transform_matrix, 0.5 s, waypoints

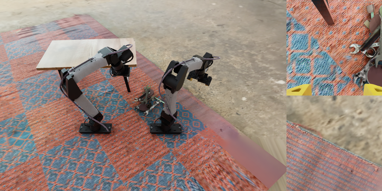R 275 -455 173, 40 -20 -90, -48 -88 -2, 94. L 210 46 282, 55 -10 -83, -14 -99 3, 39. Camera -741 -84 990, 73 0 -68, 0 -100 0
right matrix: 0.781 -0.483 0.396 0.275 -0.439 -0.876 -0.202 -0.455 0.444 -0.016 -0.896 0.173; gripper: 0.094
left matrix: 0.822 -0.137 0.553 0.210 -0.095 -0.990 -0.104 0.046 0.562 0.033 -0.827 0.282; gripper: 0.039

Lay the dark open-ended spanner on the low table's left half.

right matrix: 0.782 -0.495 0.379 0.276 -0.450 -0.869 -0.206 -0.463 0.431 -0.010 -0.902 0.160
left matrix: 0.754 -0.115 0.646 0.218 -0.051 -0.992 -0.117 -0.088 0.655 0.055 -0.754 0.257; gripper: 0.038
